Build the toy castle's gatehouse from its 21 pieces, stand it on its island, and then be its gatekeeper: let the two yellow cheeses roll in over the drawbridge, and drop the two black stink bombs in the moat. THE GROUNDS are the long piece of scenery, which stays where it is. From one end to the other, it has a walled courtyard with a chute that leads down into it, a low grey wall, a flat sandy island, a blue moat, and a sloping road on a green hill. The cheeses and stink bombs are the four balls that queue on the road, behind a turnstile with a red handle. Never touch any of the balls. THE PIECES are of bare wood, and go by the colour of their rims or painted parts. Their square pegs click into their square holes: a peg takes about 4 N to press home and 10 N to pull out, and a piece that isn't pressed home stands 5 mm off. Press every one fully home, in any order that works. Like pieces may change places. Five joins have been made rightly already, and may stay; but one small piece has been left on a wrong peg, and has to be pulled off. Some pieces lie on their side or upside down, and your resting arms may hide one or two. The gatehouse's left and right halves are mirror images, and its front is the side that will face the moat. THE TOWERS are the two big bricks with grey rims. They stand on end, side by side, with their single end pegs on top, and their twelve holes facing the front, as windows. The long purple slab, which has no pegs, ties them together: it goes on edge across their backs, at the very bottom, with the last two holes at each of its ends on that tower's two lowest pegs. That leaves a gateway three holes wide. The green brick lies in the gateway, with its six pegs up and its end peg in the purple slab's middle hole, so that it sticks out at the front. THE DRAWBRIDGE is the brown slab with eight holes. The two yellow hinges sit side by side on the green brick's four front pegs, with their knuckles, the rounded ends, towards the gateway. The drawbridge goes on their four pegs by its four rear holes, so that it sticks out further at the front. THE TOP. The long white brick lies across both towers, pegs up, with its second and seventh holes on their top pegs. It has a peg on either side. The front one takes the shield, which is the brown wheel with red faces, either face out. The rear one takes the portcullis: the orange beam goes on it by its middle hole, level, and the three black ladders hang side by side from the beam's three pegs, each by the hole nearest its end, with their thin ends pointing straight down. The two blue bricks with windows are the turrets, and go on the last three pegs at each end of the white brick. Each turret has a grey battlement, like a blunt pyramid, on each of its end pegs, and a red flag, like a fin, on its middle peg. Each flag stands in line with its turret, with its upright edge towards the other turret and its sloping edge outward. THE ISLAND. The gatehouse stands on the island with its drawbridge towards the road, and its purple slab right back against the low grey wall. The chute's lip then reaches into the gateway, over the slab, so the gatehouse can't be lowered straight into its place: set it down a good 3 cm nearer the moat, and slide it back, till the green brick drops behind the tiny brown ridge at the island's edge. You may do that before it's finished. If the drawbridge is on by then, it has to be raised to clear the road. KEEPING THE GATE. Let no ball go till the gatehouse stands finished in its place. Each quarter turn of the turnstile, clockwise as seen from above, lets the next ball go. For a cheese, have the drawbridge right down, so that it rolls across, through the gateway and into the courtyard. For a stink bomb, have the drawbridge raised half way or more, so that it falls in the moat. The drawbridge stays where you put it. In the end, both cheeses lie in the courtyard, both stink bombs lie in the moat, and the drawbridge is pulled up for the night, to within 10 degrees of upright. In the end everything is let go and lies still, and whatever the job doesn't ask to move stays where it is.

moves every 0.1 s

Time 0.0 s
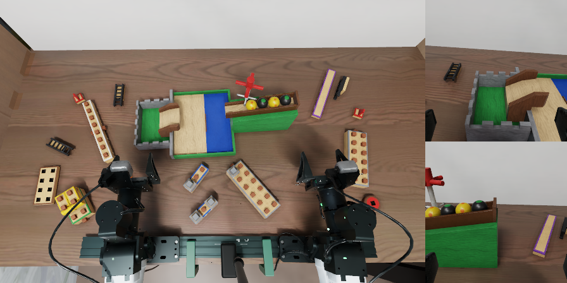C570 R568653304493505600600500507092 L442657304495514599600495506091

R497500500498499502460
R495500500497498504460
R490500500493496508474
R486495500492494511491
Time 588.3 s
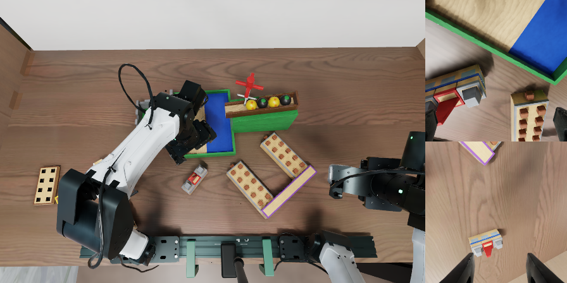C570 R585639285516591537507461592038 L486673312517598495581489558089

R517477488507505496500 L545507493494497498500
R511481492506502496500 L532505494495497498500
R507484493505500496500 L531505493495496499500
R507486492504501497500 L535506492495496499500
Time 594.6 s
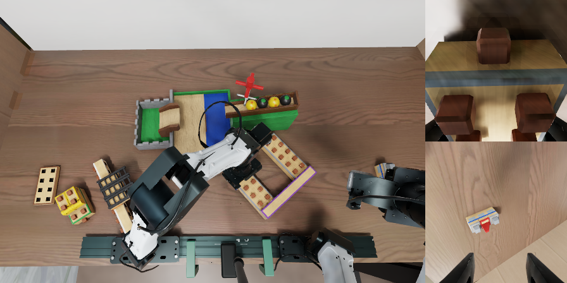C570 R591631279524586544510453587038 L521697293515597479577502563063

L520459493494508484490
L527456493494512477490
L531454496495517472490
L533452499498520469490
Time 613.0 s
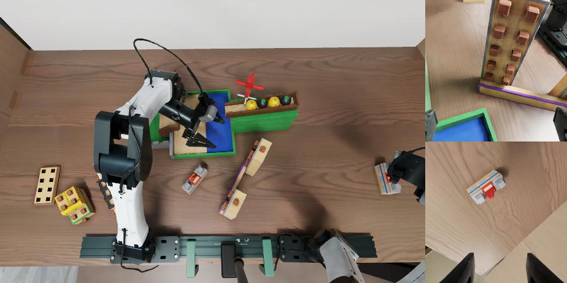C570 R615633281535588532540455580038 L500667323585541466471482406089

R504495502 L460497511495488513500
R504496502 L458496509495487513500
R504497502 L462496507495488512500
R503497502 L460497505495487512500
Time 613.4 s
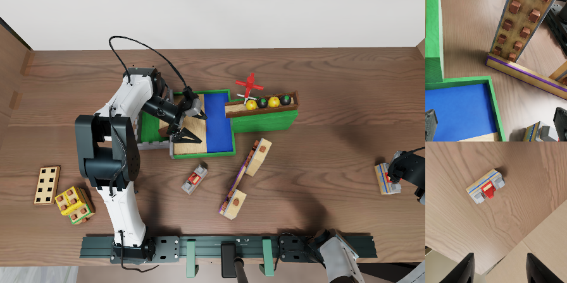C570 R615632281536588532540455580038 L488667327583549474486474405089

R503497502 L458499503494486513500
R504497502 L463499503495488511500
R503497502 L460499503495487512500
R503497502 L458500501494486512500
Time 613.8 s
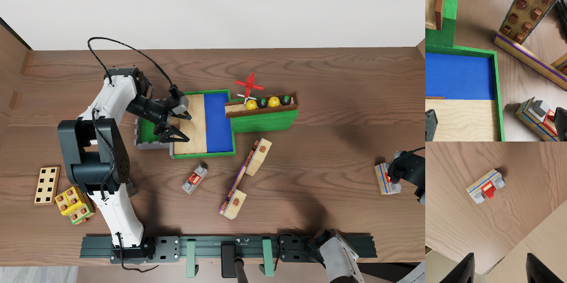C570 R615632281536588532540455580038 L477668328580557481501466406089

R503497502 L464499500495487511500
R504497502 L461499499495486511500
R504497502 L459499497494485512500
R503497502 L464499497496487510500
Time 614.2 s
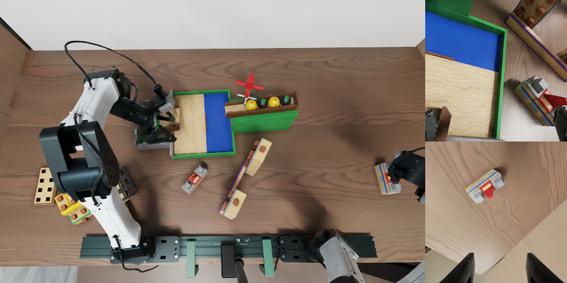C570 R615632281536588532540455580038 L465669328576564487518461410089

R503497501 L462499496495486511500
R503497501 L460500494494484512500
R502497501 L466499495495487510500
R503497501 L463499493495485510500
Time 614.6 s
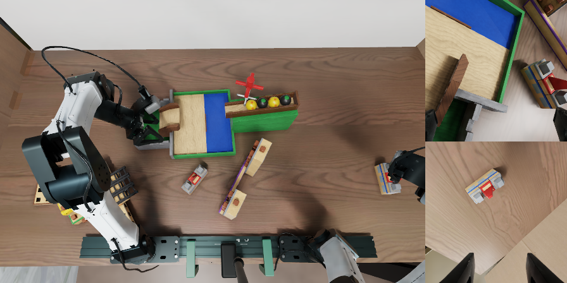C570 R615632281536588532540455580038 L455670327571570493534458416089

R503497501 L460500492494484511500
R503497501 L467499492495486509500
R502497501 L465499491495485510500
R502497501 L462500488494483511500
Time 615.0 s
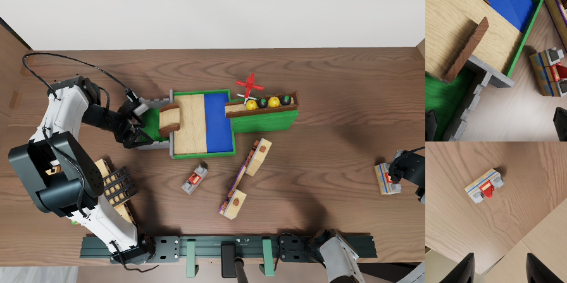C570 R615632282536588532540454580038 L445671325565576498549456425089

R502498501 L468499490496486509500
R502498501 L466499488495484510500
R502499501 L463500485494483511500
R502499501 L457500481492479512500
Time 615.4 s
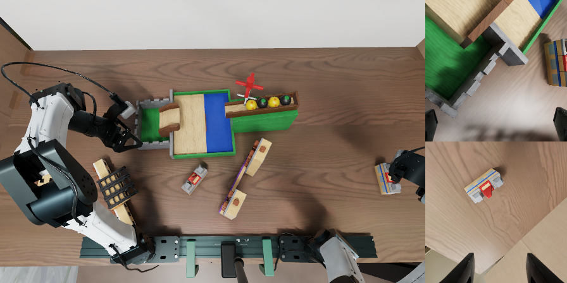C570 R615632282536587532540454580038 L434671321558582504565457437089

R502499501 L454500479492478513500
R502499501 L456501477491477513500
R502499501 L457501476491477512500
L458501474491476512500
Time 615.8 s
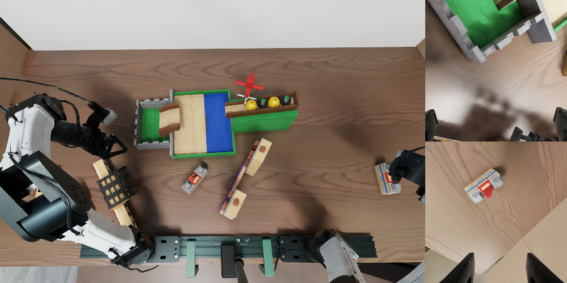C570 R616632282536587532540454580038 L421672315547588508581461457089

L458501473491476512500
L460501471491476512500
L461501470491476512500
L463501468491476512500
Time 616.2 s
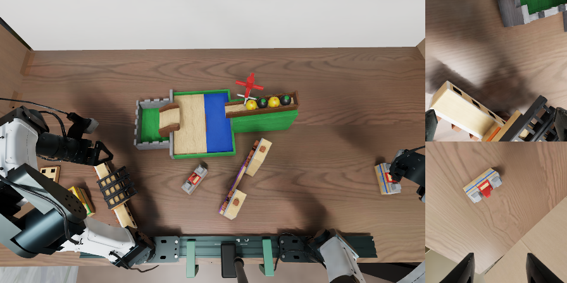C570 R616632282536587533540454579038 L409673307535593510593467482089

L464500467491476512500
L466500466491476511500
L467500465492475511500
L468501464492475511500
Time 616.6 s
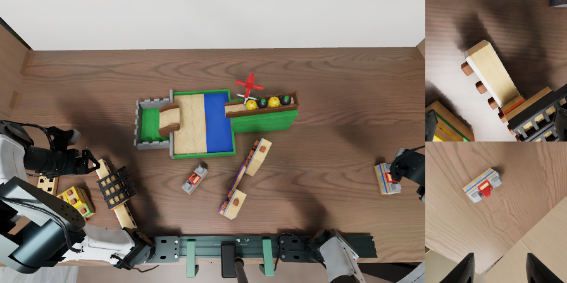C570 R616632282536587533540454579038 L400674298524597510597475507089

L470501463491475511500
L472501462491475511500
L473502461491475512500
L476502461492476511500
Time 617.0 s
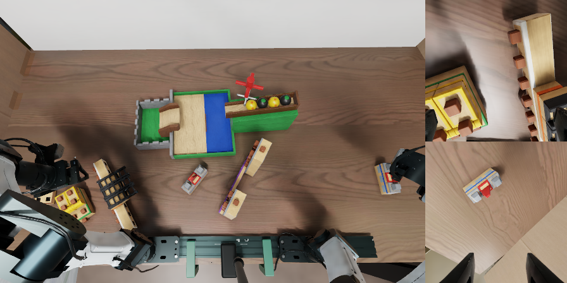C570 R616632282536587533540454579038 L392675288513599507594486532089

L480502464492479510500
L484501471494483508500
L487502476495485507500
L489502478496487506500
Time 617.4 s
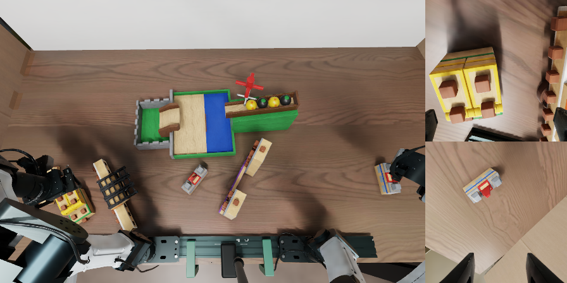C570 R616632282536587533540454579038 L387677280506600503588493547089

L491502480496489506500
L491501483496491506500
L493503486497493505500
L494504488498494504500
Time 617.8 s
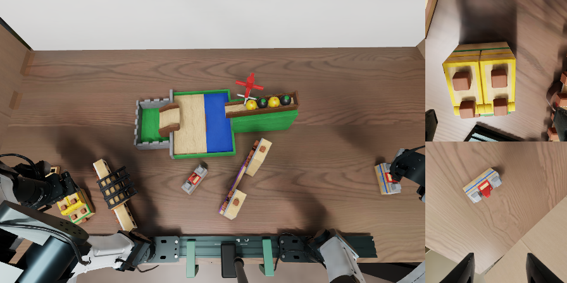C570 R616632282536587533540454579038 L386679277503600501585497553089

L496506489498495503500
L496506491498496503500
L496504491498497503500
L497502492498497502500
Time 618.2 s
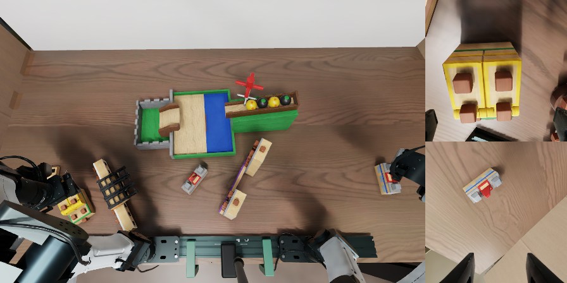C570 R616632282536587533540454579037 L386681277502600501584498554089

L497500492498497502500
L496500492498497502500
L496500492498497502500
L496500492498497502500
L497500492499497502500
L497500493499498502500
L497500493498498502500
L496499493499498502500
L496499493499498502500
L496499493499498502500
L497499494499498502500
L497499494499498503500
L497499495499498502500
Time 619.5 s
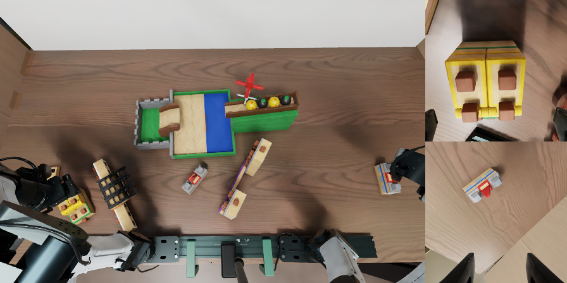C570 R616632282536587533540454579037 L386681276502600501583498555089

L498499495
L497498495
L497498495
L497498495
L497498496
L497498496
L498498497
L498498497
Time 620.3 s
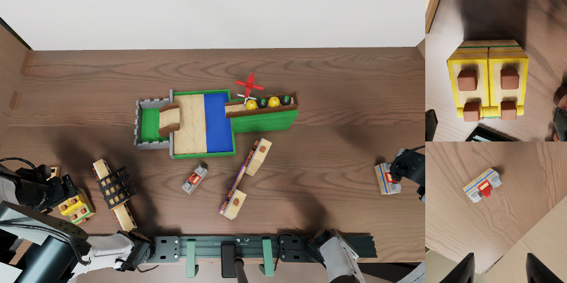C570 R616632282536587533540454579037 L385681276502600500583498556089

L498498497
L498498497
L498498497
L498510497
L499520498
L502520497
L504521497
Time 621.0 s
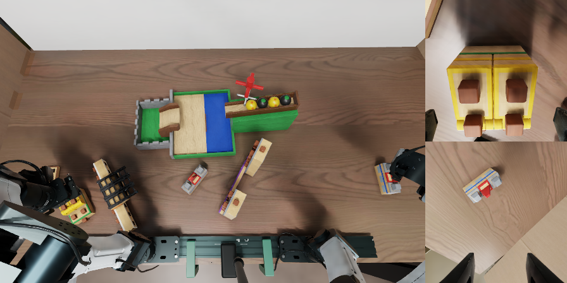C570 R616632282536587533540454579037 L384685276499600502583500556089

L502522498
L503523497498500498500
L504521497497500497500
L504518497498500497500
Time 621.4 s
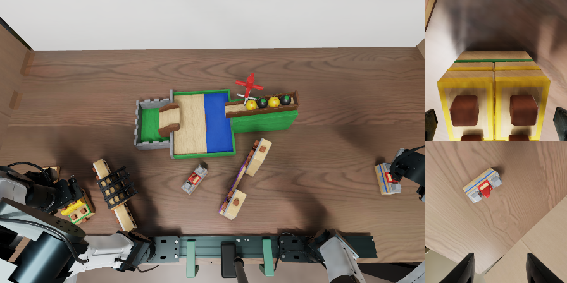C570 R616632282536587533540454579037 L384690276498600502583501556089

L503515498498500497500
L504514498498500497500
L503515498498500497500
L504516498498500497500
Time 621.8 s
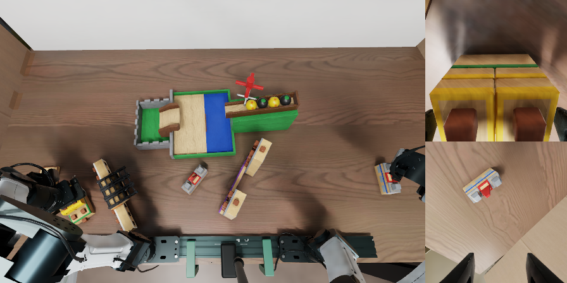C570 R616632282536587533540454579037 L384692276498600502583501556089

L504515498498500497500
L504512498498500497500
L504509498
L504508498
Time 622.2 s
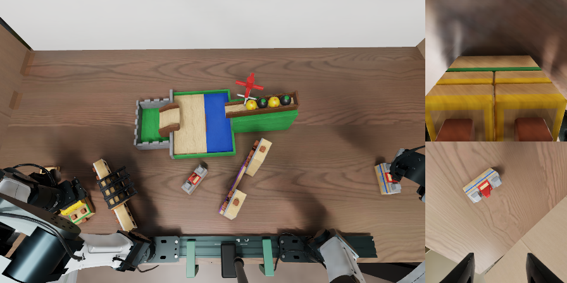C570 R616632282536587533540454579037 L384694275499600501583500556089

L503508498
L503508498
L503508498
L503507498
L503507498
L503508498
L503507498
L503507498
L503508498
L503507498
L503507498
L503507498
L503508498
L503507498
L503506498
L502505499
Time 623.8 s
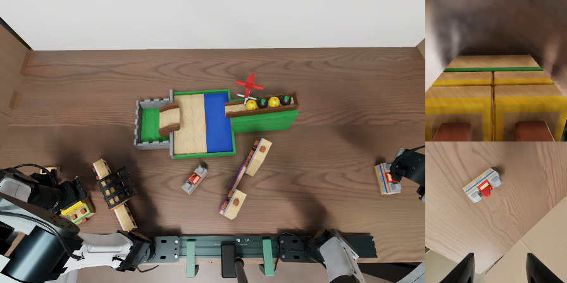C570 R616632282536587533540454579037 L385694275500600501583500556089

L502505499
L502505499
L502505499
L502505499
L502505499
L502505499
L502503499
L501502499
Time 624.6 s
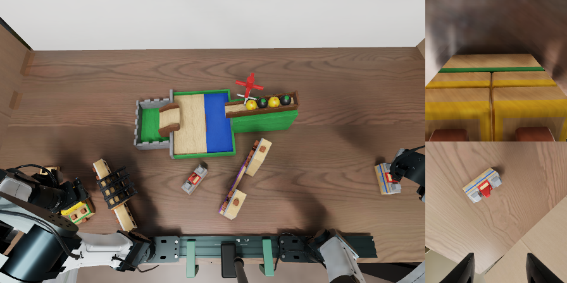C570 R616632282536587533540454579037 L385695275501600500583499556089

hold
hold
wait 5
R503500495500502500500 L500500500500500500460
R507500491500505500500 L500500500500500500460
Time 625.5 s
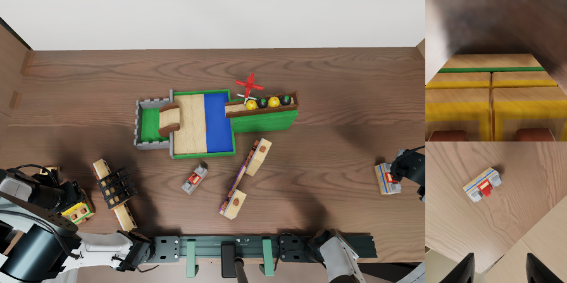C570 R617632281537587532541454578037 L385696275501600500583500556065

R512500484500509500500 L500491501500500501482
R514500480500511500500 L500482501501501501488
R513500481500510499500 L494470510504503504488
R510500484500509499500 L487459519507505508488
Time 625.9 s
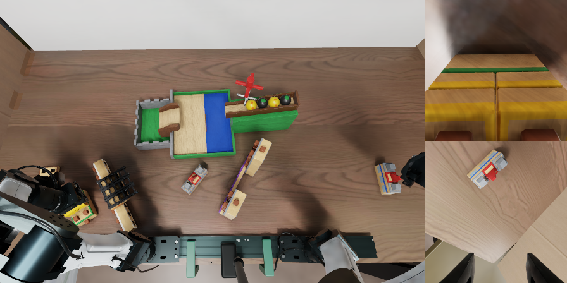C570 R621631276541587528550453573037 L387694274503600498583498556063

R506500489500506500500 L478456525510505513490
R503500493500503500500 L478451530512507514490
R501500496 L485449532512509512490
R500500498 L486446535513510512490
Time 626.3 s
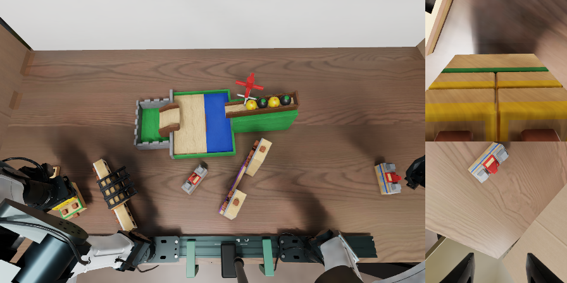C570 R622631274542587526553453571037 L382684279494600505584503554063

L488453530511509511490
L492452529511510511490
L496449530511511511490
L496442534513512512490
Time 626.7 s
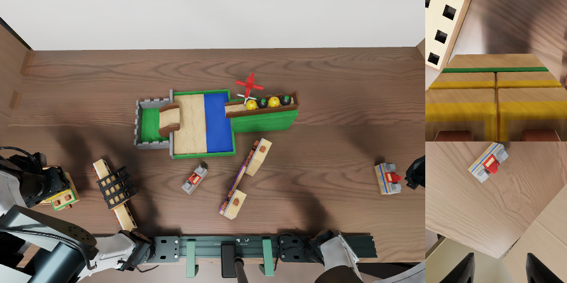C570 R622631274542587526553453571037 L381674285488599512587505548063

L494449530512510511490
L498449529512510511490
L504448528512511510490
L506441532513513511490
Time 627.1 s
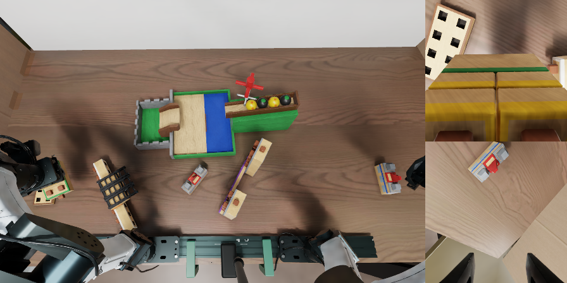C570 R623631273542587526553453571037 L381665291483597519590508543063

L503446528513511511490
L507446528513512511490
L512446527512513510490
L515440530513514510490
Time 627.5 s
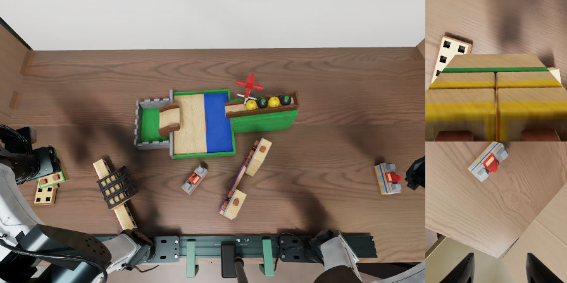C570 R622631273542587526553453571037 L383655297479594528593510535063

L511447526512512510490
L514447524512512509490
L519447524512513509490
L523441527514515509490
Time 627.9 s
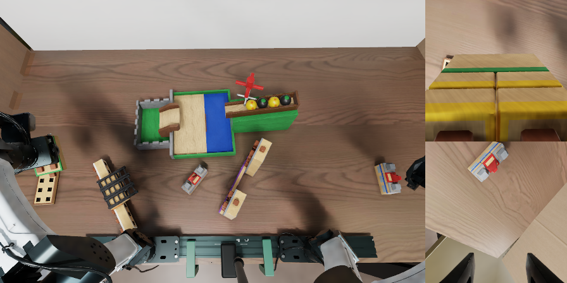C570 R622631273542587526553453571037 L387645303477590536595513528063

L519447522513513509490
L522447521513513508490
L527448520512514508490
L531443523513516508490
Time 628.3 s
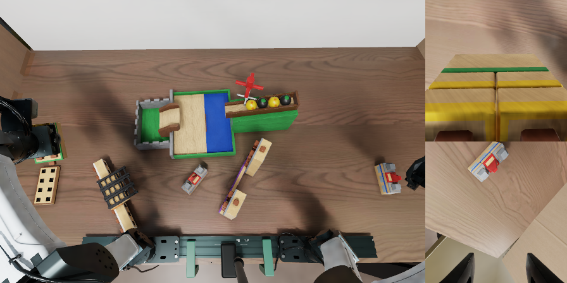C570 R622631273542587526553453571037 L393636309478587544597515519063

L526449518512513507490
L527449517513513507490
L532450516512514506490
L538446517513516506490
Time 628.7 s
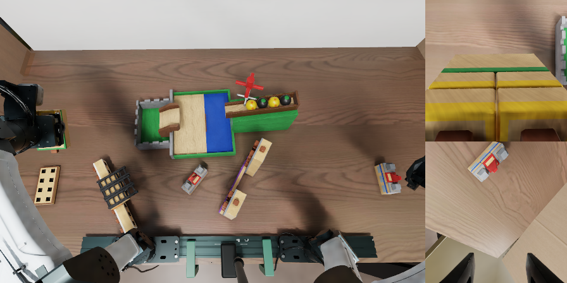C570 R622631273542587526553453571037 L400628314480584551598517509063

L531451513513514506490
L533452512513514506490
L537453511512515505490
L543450513513518505490
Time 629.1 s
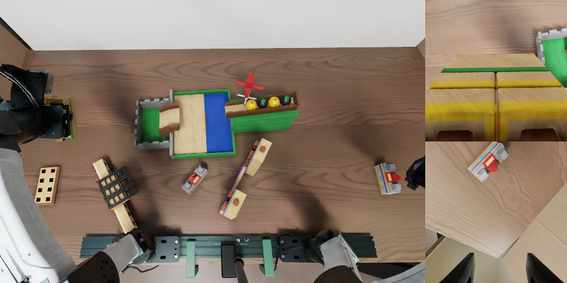C570 R622631273542587526553453571037 L409620318485580558598519499063

L535455509512514504490
L537456507512515504490
L541456506511516503490
L547453507512518503490
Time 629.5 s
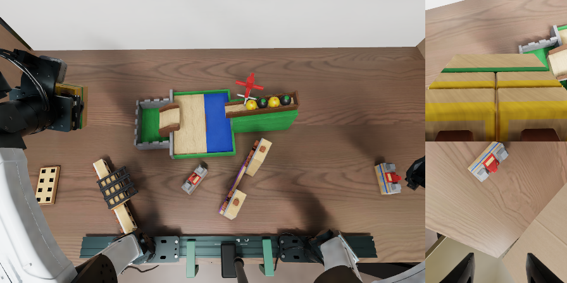C570 R622631273542587526553453571037 L419613322492577563597521487063

L538458505512515503490
L538463504511515502490
L542465503509516501490
L549462504510519501490
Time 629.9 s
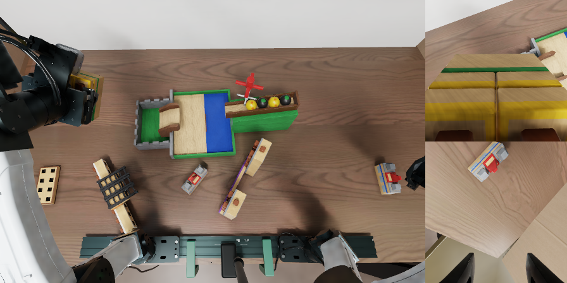C570 R622631273542587526553453571037 L430607324500574568594522476063

L539466503509516500490
L539472502508516500490
L543473502507517500490
L551471502507519499490
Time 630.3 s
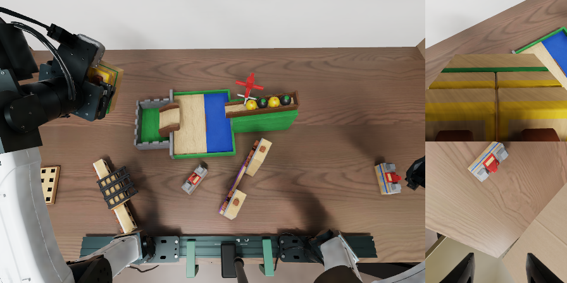C570 R622631273542587526553453571037 L441603326510572569590522463063

L540472500507516499490
L540475498507515499490
L544477497506516499490
L551476496506519498490
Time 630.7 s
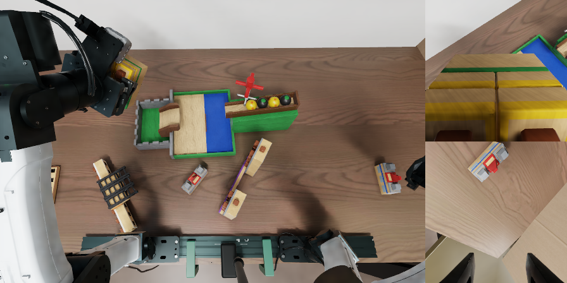C570 R622631273542587526553453571037 L454600327521571567584522450063

L538478496506515498490
L539480495505515498490
L544480493504516498490
L551480493504518498490
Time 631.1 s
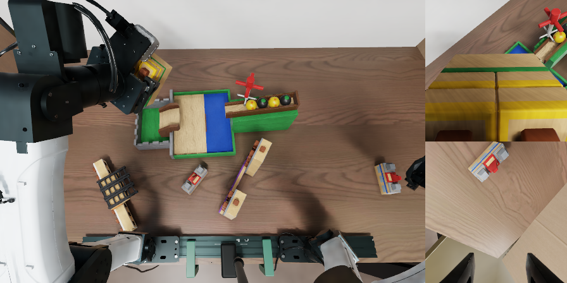C570 R622631273542587526553453571037 L466599327531572563576521439063

L539481493505514498490
L538484491504514497490
L542485489503515497490
L549485488503517497490
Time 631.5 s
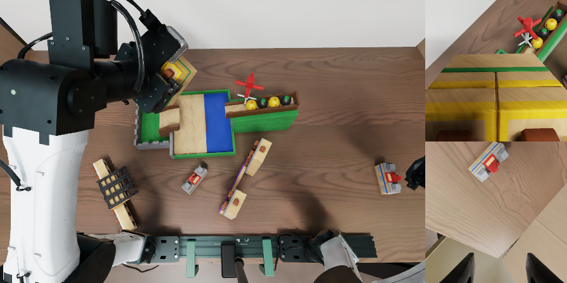C570 R622631273542587526553453571037 L478599327539573557567520429063

L539485489503514497490
L538487488502514497490
L540488486502514497490
L548490484502516497490
